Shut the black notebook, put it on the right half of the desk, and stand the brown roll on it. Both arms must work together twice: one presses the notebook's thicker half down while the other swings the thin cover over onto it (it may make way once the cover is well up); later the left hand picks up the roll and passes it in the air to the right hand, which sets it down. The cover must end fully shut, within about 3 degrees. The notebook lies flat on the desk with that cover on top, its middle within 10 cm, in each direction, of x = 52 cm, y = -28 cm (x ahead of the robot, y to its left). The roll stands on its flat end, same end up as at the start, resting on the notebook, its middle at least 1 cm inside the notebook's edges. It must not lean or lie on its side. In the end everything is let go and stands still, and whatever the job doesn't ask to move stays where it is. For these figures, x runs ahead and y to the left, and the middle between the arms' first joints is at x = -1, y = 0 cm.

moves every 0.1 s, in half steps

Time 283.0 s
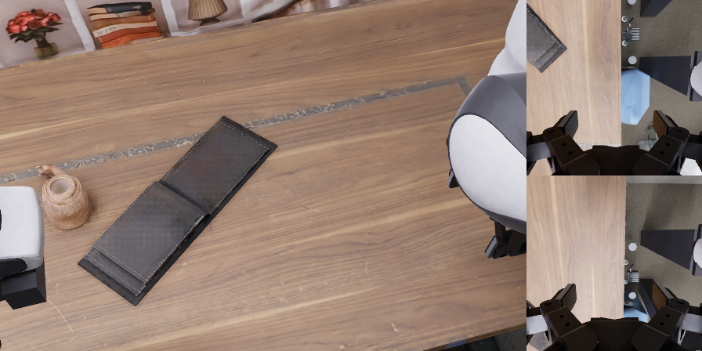C554 R553651343500600500527500404085e585565229 L434650308502600499525499403085e464565195

R488510519500504500500 L501516517501494498493
R476522539500510500500 L502534536503486497493
R461536559500514500488 L502554555504478493480
R451548573496518499488 L507574569503474490486
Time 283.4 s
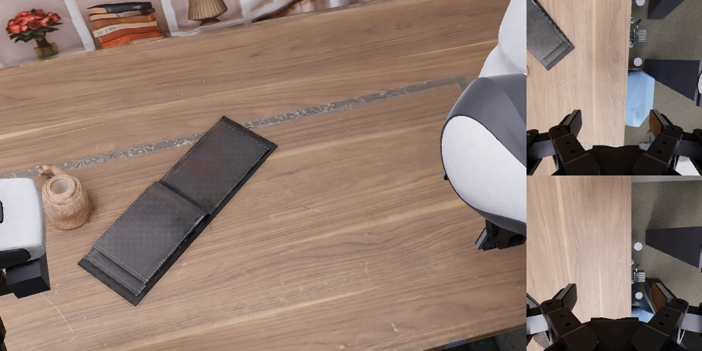C554 R551652347499600503523503403079e584564232 L433652312502600503531502405071e463564198

R444556583494520500489 L509584576502472488488
R453546565492514500500 L508568557501478490500
R452548569491514502492 L508566557501478490487
R451546573493516502492 L511562562503476490487
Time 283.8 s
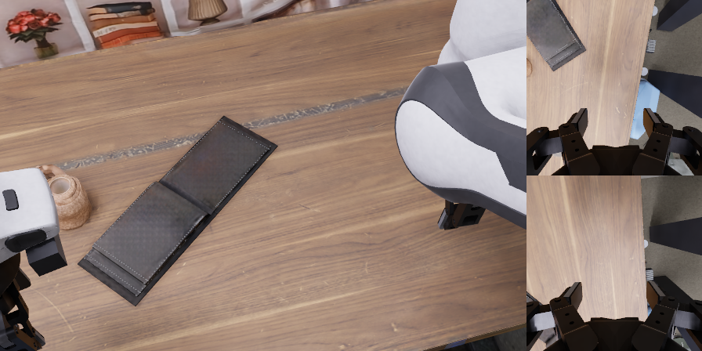C554 R546658356500600502516502401069e580560245 L433662321506600505542502409058e460560209

R445548580495520503493 L510564572505472491488
R456538562494516500500 L510552557502480492500
R454542563494516500492 L511556562500480492487
R452546569495516503492 L511560568501476490487
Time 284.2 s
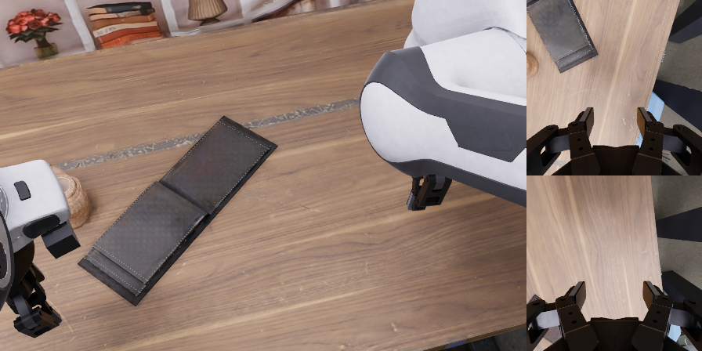C554 R540662365501600502508502400061e576558258 L433669328508599508551503414045e458558219

R449550581495518503493 L510566578503472489488
R460542563495514503500 L509556561503478490500
R459546567496516501492 L510560564501478490487
R455548572496518501492 L511564568503476490487
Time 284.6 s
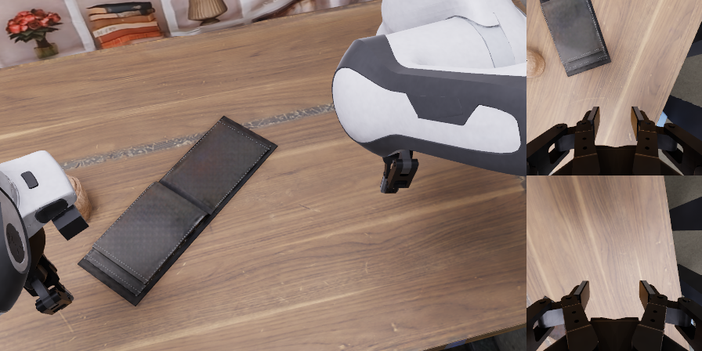C554 R534667374500600501501501400053e572558269 L433677336510599511560503420032e455558230

R449552581498520501493 L513568577505474489488
R460542565498514501500 L513556562502480492500
R460546570496514499492 L512560564502478492487
R459548573496516499492 L513564569503476490487
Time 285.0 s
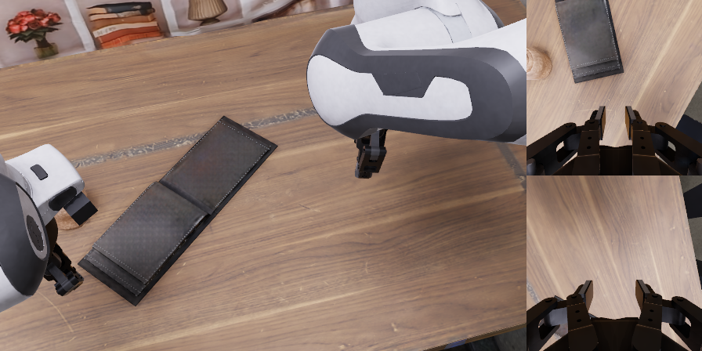C554 R528672382499600501493501400046e569560280 L434684344512598515569503427018e453559241

R455552582498518499493 L513570577505472489488
R465544567499514498500 L511558560503480490500
R462548570499514498492 L510566557502478492488
R459550573499514498492 L509570559503476490488
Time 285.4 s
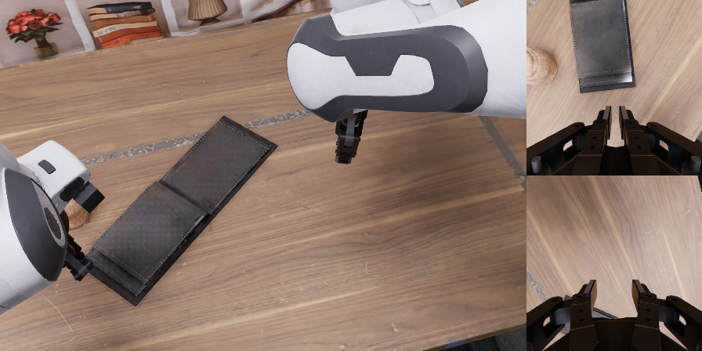C554 R523677391499600500485500401038e565563291 L434692352514597518576502435006e451561252

R451552581499516498493 L510578564505474491489
R460544565499512498500 L509564548502480492500
R457548568499514498492 L508576538501488496500
R455552572499514498492 L507584531501492496500
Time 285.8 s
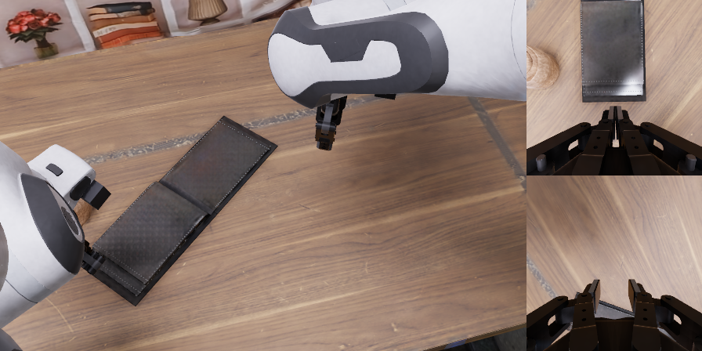C554 R518682399498600500478500403030e562568300 L435701358514597521581500442002e449565262

R451554581499518496493 L508594529
R462544566499512496500 L506576523
R461548568499512496492 L503566518
R460550572497514495492 L500556515
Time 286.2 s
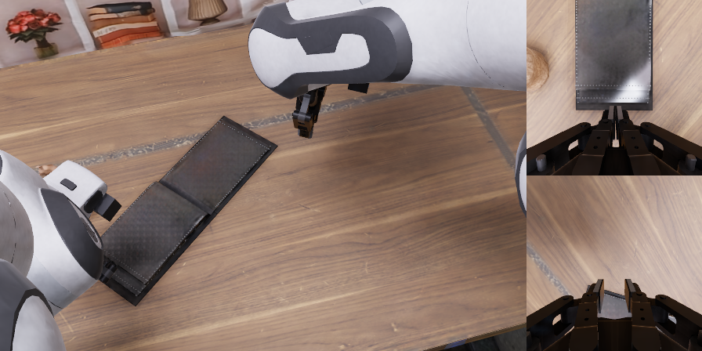C554 R512687408498600501471500404022e558574309 L436712359514597520582500443002e447570271

R458552579497518495493 L498550512
R467544563497514495500 L499538510
R464548564497514495492 L497528510
R463550568497514495492 L499518510
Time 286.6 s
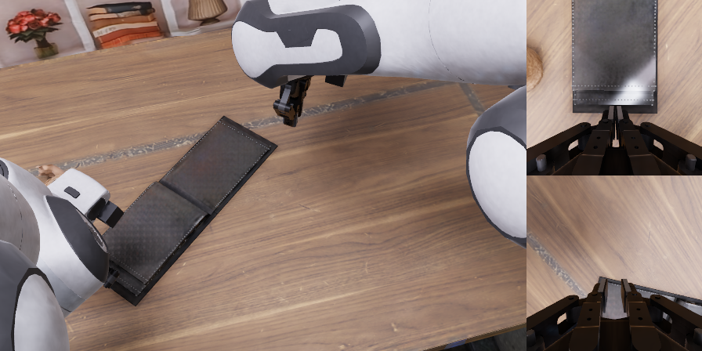C554 R506692417497600501464500407014e555582317 L436716360514597520582500443002e446572274

R458552577497516495493 L499512510
R467542563497512495500 L500510508
R464550564497516495491 L500510506
R464556566497518495491 L501510504
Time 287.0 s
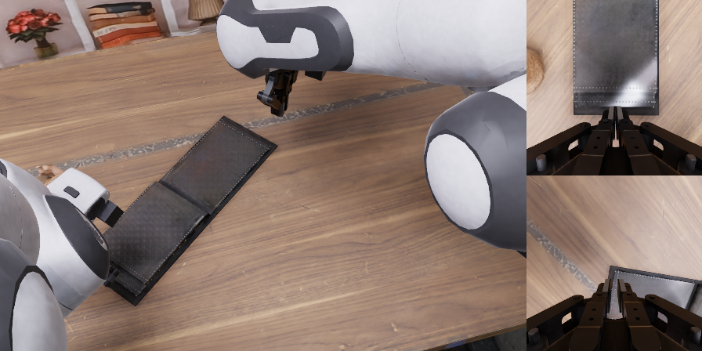C554 R501697426498600501457500410006e551592324 L436716360515597521582500443002e446572274

R457562573497522495491 L499510504
R466552559497516495500 L499506504
R471564548497510495500
R478568537499506496500
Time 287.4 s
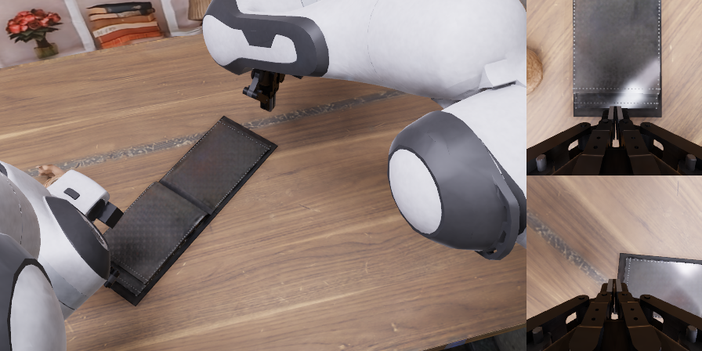C554 R497704433498600501450500413002e547603330 L435717361515596521582500443002e445573276

R483568530
R486564525
R487554523
R490538518
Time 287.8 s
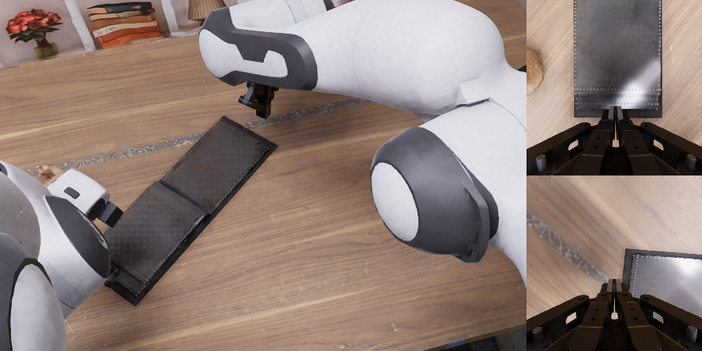C554 R495712436499600500450500414002e545610333 L435717361515596522582500443002e445573276

R492532512
R495528509
R496528505
R499530504
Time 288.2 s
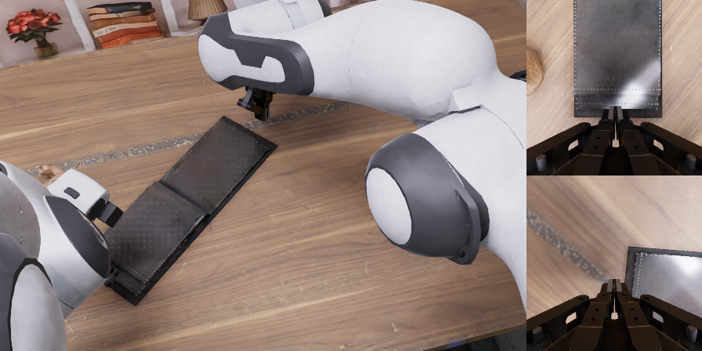C554 R495714437499600500450500414002e544613334 L435717361515596522582500443002e445573276

R499532504
R499534504
R496530505
R496526507
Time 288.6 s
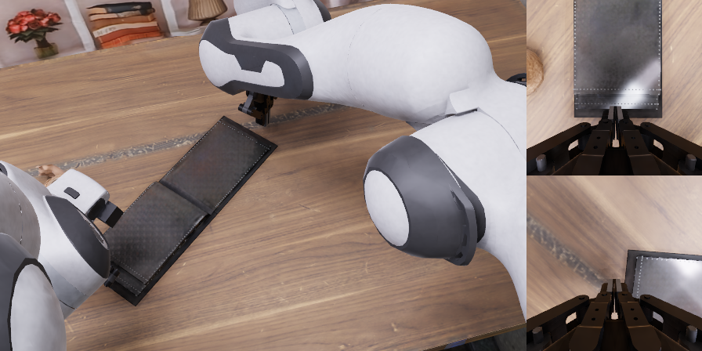C554 R495717436499600499450499414002e544615334 L435717361515596522582500443002e445573276

R495520509
R495516509
R495514509
R496514507
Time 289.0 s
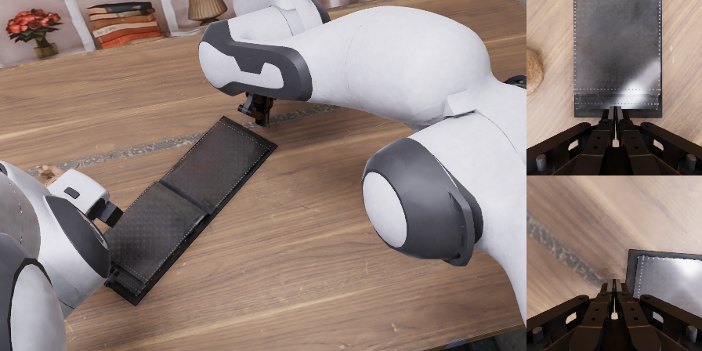C554 R495718437499600500449500414002e544616334 L435717361515596522582500443002e445573276

R496514505
R497510503
R499506504
L501500496
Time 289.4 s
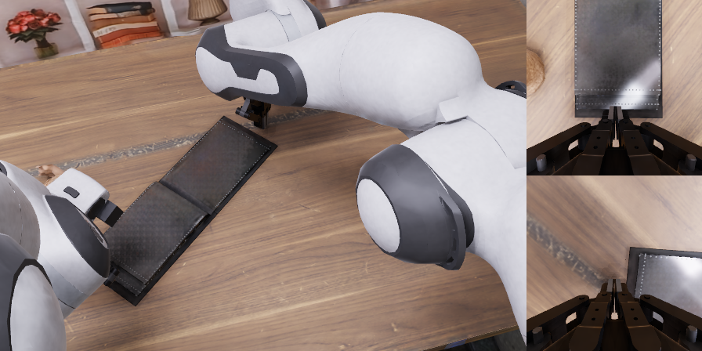C554 R494720437500600500449500414002e543618334 L435717361515596522582500443002e445573275

R501496502 L501500496
R502496499 L501500496
R503496497 L501500496
R501498496
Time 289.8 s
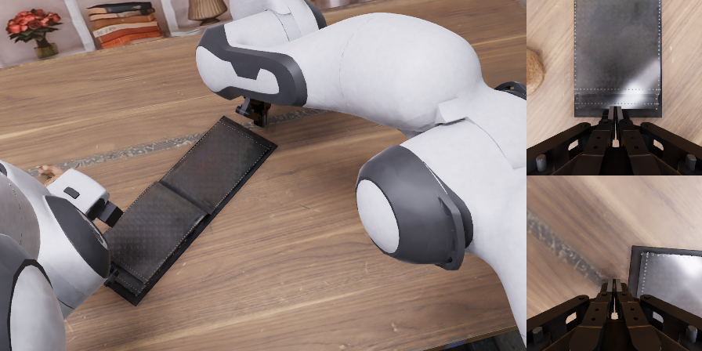C554 R494719438500600501449501414002e543618334 L435717361515596522582500443002e445573275

R501498496
R501498496
R501498496
R501498496
R501498496
R501498496
R501498496
R501498496
R501498496
R501498496
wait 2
R503502497 L502504501
R505506497 L502508501
R505510497 L502510501
R505514497 L504514501
R504516499 L504516501
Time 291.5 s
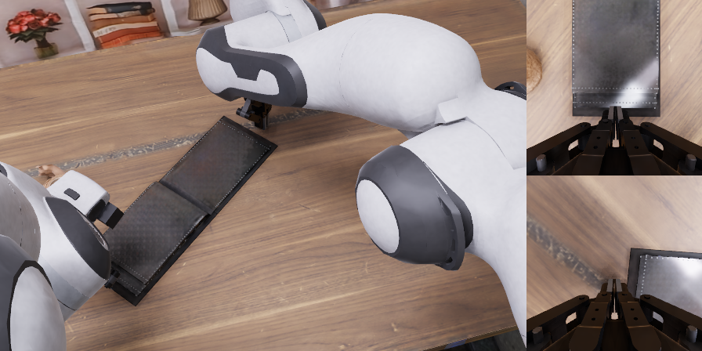C554 R495720437501600500449500414002e543618334 L436717360515596521582499443002e445573275

R502520501 L501518502
R501520504 L501522504
R500522506 L498524506
R500526508 L498522506
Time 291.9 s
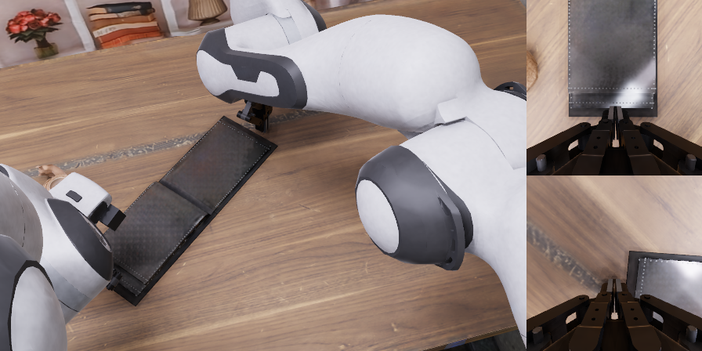C554 R495721436501600499449500414002e543618334 L437718360516596521582499443002e445573275

R499528510 L496520507
R499530510 L495518509
R497530511 L495518509
R496534513 L495516509
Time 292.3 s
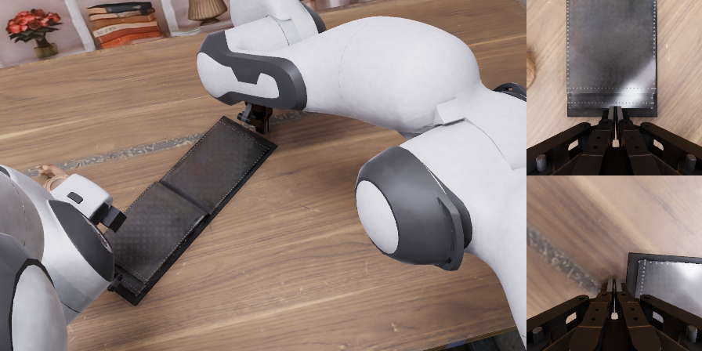C554 R495722436501600499449500414002e543619335 L437719360516597521582499443002e445574276

R496538513 L495516509
R496542513 L495512509
R495546515 L495506509
R495550515 L497500510
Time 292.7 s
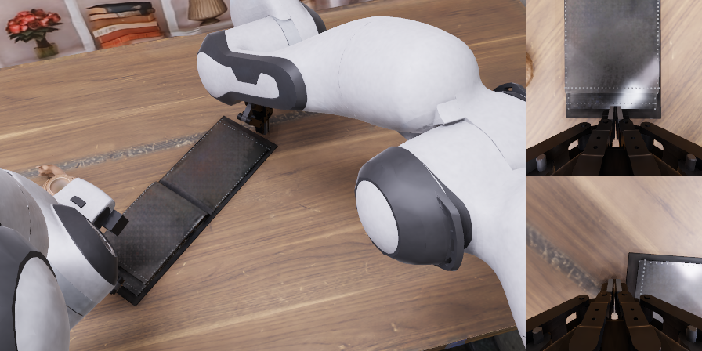C554 R495722436501600499449500414002e543619335 L436721360515597521582500443002e445575277

R495556515 L498498508
R500500500500500500499 L500500500
L500500500
hold
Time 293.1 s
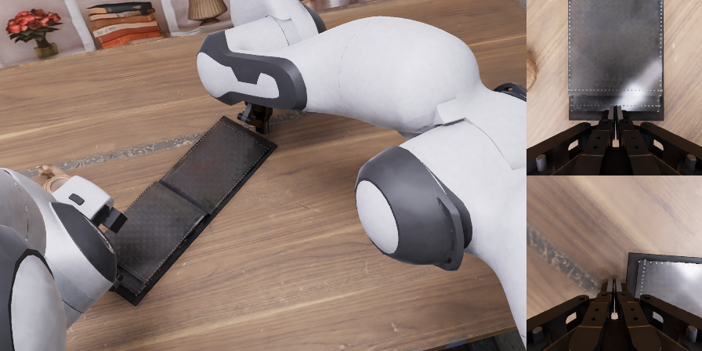C554 R495722436501600499449500414002e543619335 L436721361515596522582500443002e444575278

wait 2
R501504498 L502504499
R501508496501502502499 L502510499
R501512496 L502514499
R504518495 L501516498
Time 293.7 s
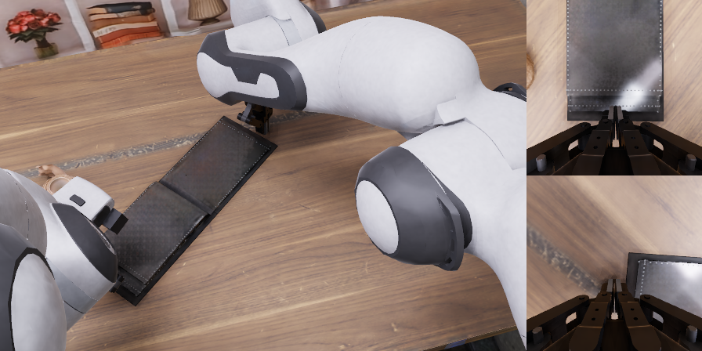C554 R495722436501600499449500414002e543619335 L436721361515596522582500443002e444575278

R504518495 L504512501498500501499
R504516495 L510508503
R504516495 L512508508
R504516495 L517508513
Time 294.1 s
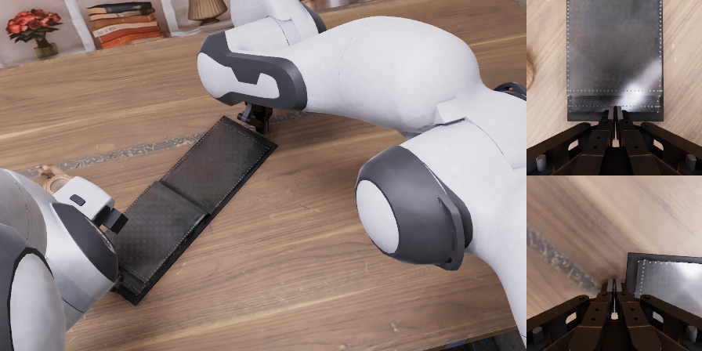C554 R495722436501600499449500414002e543618334 L437721361516596522582500443002e444575278

R504516495 L520508516
R504516495 L522508517498500499499
R504516495 L517510511
R502516494 L516512509
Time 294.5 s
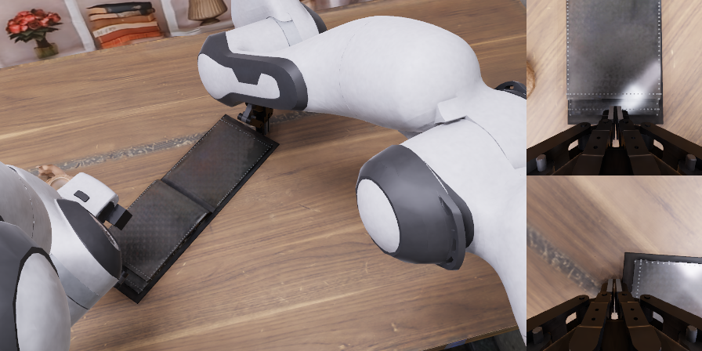C554 R495722436501600500449500414002e543618334 L438721363516596522582500442002e445576279

R500518492 L517516507
R498518491 L515520505494500500499
R492518485498500501499 L518528501494500500499
R489520480495500503499 L520534497492500500499
R487520480 L520538497492500500499
R484520476493500502499 L519542493490500499499
R481520473493500502499 L519548491490500499499
R478520470493500504499 L520554487490500499499
R474520467493500504499 L521558485488500498499
R474520467493500504499 L521558485488500498499
R474520467493500504499 L521558485488500498499
R474520467493498504499 L521558485488500498499
R474520467493498504499 L521558485488500498499
R474520467493498504499 L521558485488500498499
R474520467493498504499 L521558485488500498499
R474520467493498504499 L521558485488500498499
R474520467493498504499 L521558485488500498499
R474520467493498504499 L521558485488500498499
R472508467493498504499 L521558485488500498499
R470498468493498504499 L521558485488500498499
R469486464494498513499 L521558485488500498499
R468476461496498520499 L521558485488500498499
R467464457500498534499 L521558485488500498499
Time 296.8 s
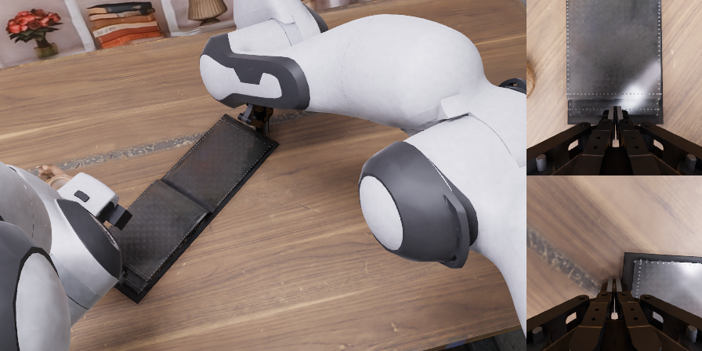C554 R495722436498600501448500415002e544615334 L438721363516596522582500442002e445576279

R466452452503496545499 L521558485488500498499
R465440448500492550499 L521558485488500498499
R467432444497490551499 L521558485488500498499
R464422439487486544499 L521558485488500498499
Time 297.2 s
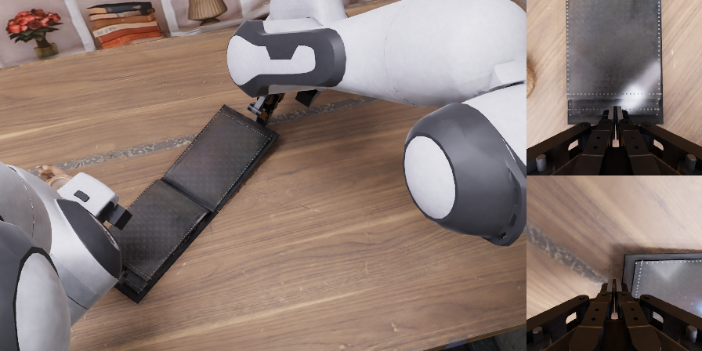C554 R495714436477597505449492414002e552606333 L438721363516596522582500442002e445576279

R461418436478484537499 L521558485488500498499
R455414428476484526499 L521558485488500498499
R450414423475484520499 L521558485488500498499
R443412410476488510499 L521558485488500498499
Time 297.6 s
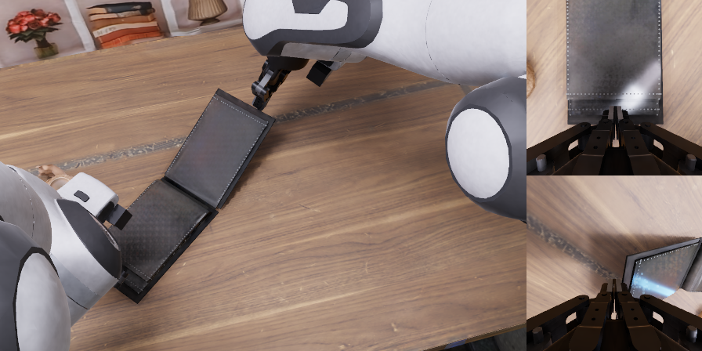C554 R493701432466594498453481413002e558598331 L438721363516596522582500442002e445576279

R437412402477490499499 L521558485488500498499
R427416388476492491499 L521558485488500498499
R421424380476496482499 L521558485488500498499
R421446378478496477499 L521558485488500498499
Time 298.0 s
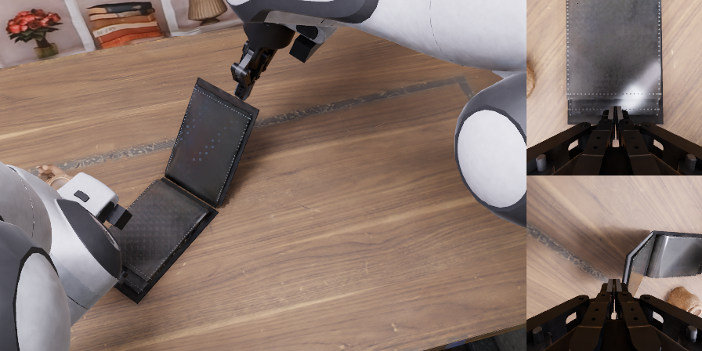C554 R486684422469595489454476415002e556591326 L438721363516596522582500442002e445576279

R427472387483496474499 L521558485488500498499
R441494405487498475499 L521558485488500498499
R460514432489498480499 L521558485488500498499
R474518453492498483499 L521558485488500498499
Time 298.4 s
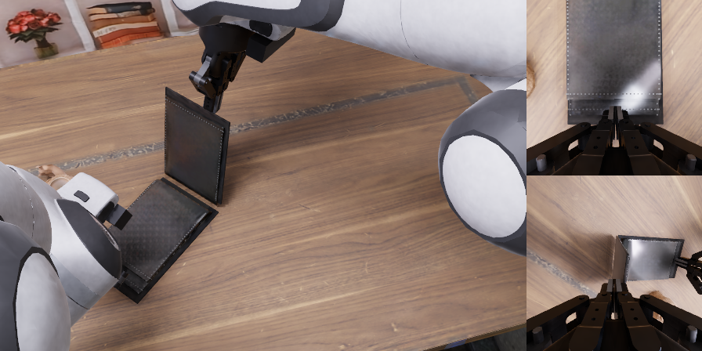C554 R476677408479596483452475416002e551587320 L438721363516596522582500442002e445576279

R484522464494500486499 L521558485488500498499
R486524471496500486499 L521558485488500498499
R489526474496498486499 L521558485488500498499
R490526476495498488499 L521558485488500498499
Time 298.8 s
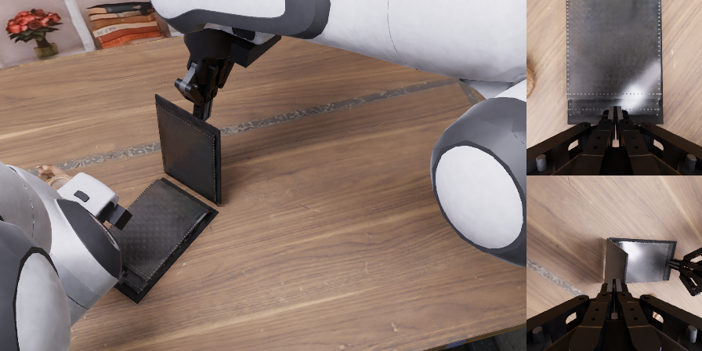C554 R473676404483597482451476416002e549586319 L438721363516596522582500442002e445576279

R493526481495498488499 L521558485488500498499
R494526484495498488499 L521558485488500498499
R496524486497498489499 L521558485488500498499
R498524487497498489499 L521558485488500498499
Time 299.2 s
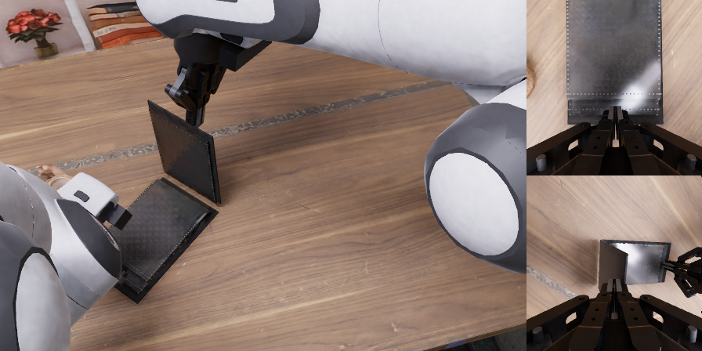C554 R471676401485597481450476417002e548586318 L438721363516596522582500442002e445576279

R502524494497498489499 L521558485488500498499
R504524499498498491499 L521558485488500498499
R508524502498498491499 L521558485488500498499
R509524505498498493499 L521558485488500498499
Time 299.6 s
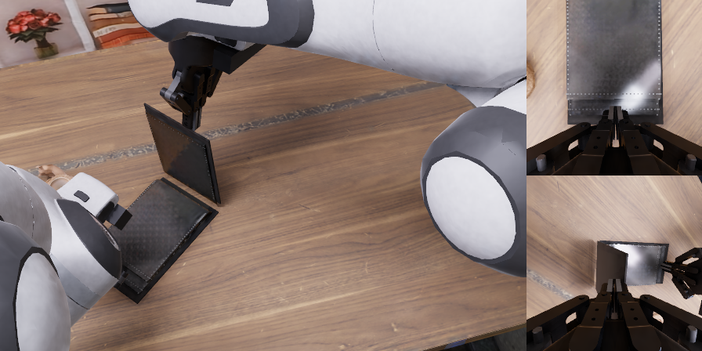C554 R470676399486597480450476417002e547586317 L438721363516596522582500442002e444575278

R511524505498498493499 L521558485488500498499
R511524505498498493499 L521558485488500498499
R511524505498498493499 L521558485488500498499
R511524505498498493499 L521558485488500498499
R508522507498498493499 L514530489492500500499
R508518507497498495499 L506502495496498501499
R508516507497498495499 L501484498
R507514504495498496499 L511460512508498494499
R504514501492498498499 L522434525519498487499
R503514503494498498499 L521436521519500487499
R496514499494498500499 L520424523524500484499
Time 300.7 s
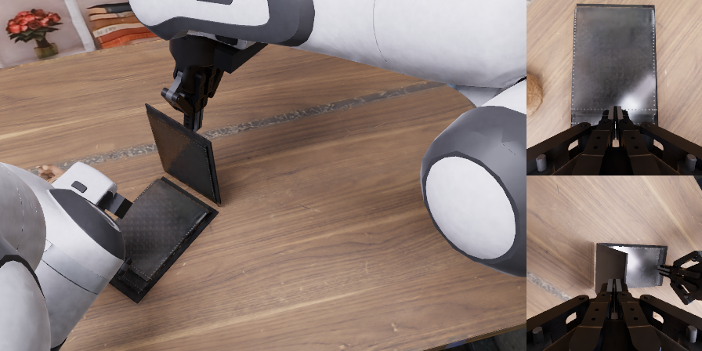C554 R470676399487597479450475417002e547586317 L441715367521593530582499443002e442574276

R490514493493498502499 L520416525529500481499
R490514493493498502499 L516434517523502486499
R481516480491500502499 L519428520523502486499
R472518469491500503499 L522424523526502483499
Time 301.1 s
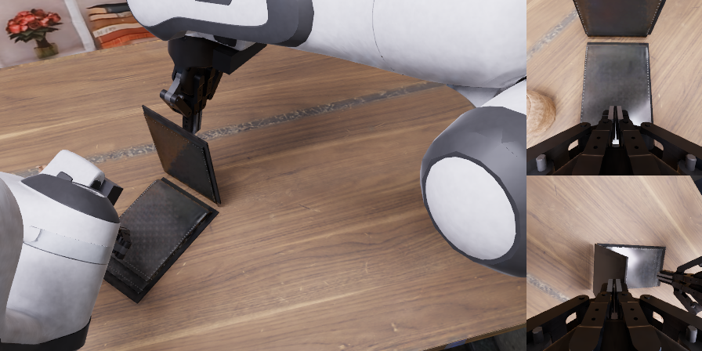C554 R470676397487597478450474417002e547586317 L443706372529586542583500444002e439572271

R473518471491500503499 L521436519521502485499
R465520463493500504499 L523432519524504484499
R461524455493500504499 L523430521524504482499
R458528452494502507499 L519446514519504487499
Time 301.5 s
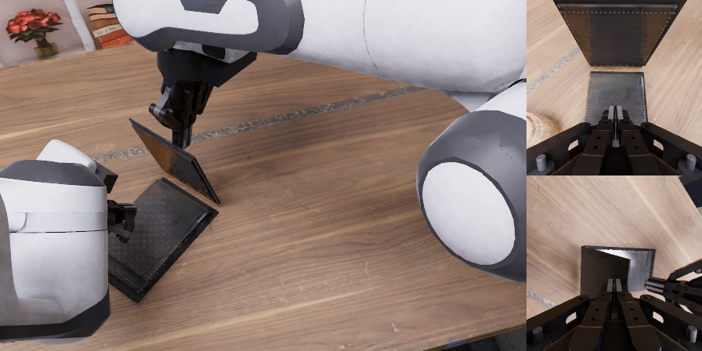C554 R466678391487596474451471418002e546586317 L447697376536577553583500443002e438570268

R455526453496502507499 L511462505511502493499
R479504492498502508499 L504482493
R505480526498502506499 L501494484
R536464546502502509499 L495506474
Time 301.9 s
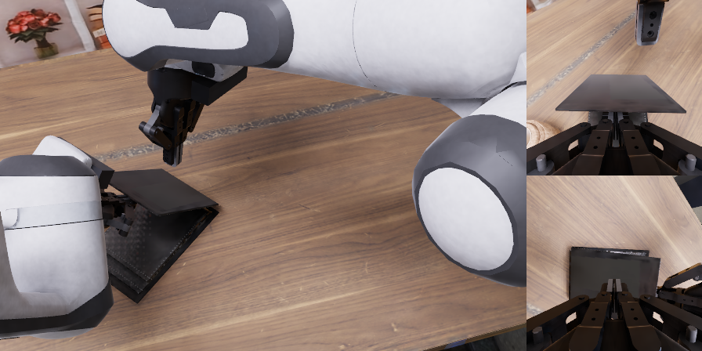C554 R464680388487595472451470418002e546585316 L447695377537575555583500444002e438570267

R562456552503498511499 L490514464498504501499
R565456542501496511499 L489520461
R576462518505486518514 L485532454493504502499
R580470497510480524506 L480542448493504504499
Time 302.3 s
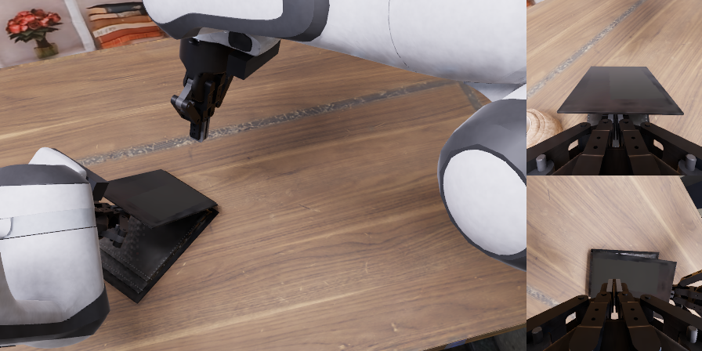C554 R474676395483595474454469417008e550583316 L444698374536576554583501444002e437570267

R572478484510478524505 L481542453493502504499
R579482473513478525500 L480548454490502505499
R581482468513478525505 L480548456487502509499
R583484466515478525505 L479550458485502510499
